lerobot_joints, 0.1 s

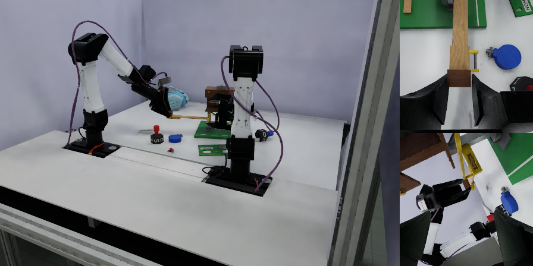R joints 19 81 21 36 -34 92, 276 -78 123, 54 77 -34, -41 -11 -91, 90. L joints -9 85 42 -9 56 43, 290 130 89, 21 -87 -44, -96 -26 6, 31. Camera -878 -591 513, 84 41 -36, 44 -90 0
{"right_j1.pos": 18.8, "right_j2.pos": 80.7, "right_j3.pos": 21.4, "right_j4.pos": 35.9, "right_j5.pos": -33.5, "right_j6.pos": 92.4, "right_grip.pos": 94, "left_j1.pos": -9.2, "left_j2.pos": 84.9, "left_j3.pos": 42.1, "left_j4.pos": -9.2, "left_j5.pos": 56.1, "left_j6.pos": 42.9, "left_grip.pos": 32}

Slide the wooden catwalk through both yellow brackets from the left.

{"right_j1.pos": 18.8, "right_j2.pos": 80.7, "right_j3.pos": 21.4, "right_j4.pos": 35.9, "right_j5.pos": -33.5, "right_j6.pos": 92.4, "right_grip.pos": 94, "left_j1.pos": -10.2, "left_j2.pos": 82.5, "left_j3.pos": 39.4, "left_j4.pos": -5.8, "left_j5.pos": 54.1, "left_j6.pos": 39.4, "left_grip.pos": 15}
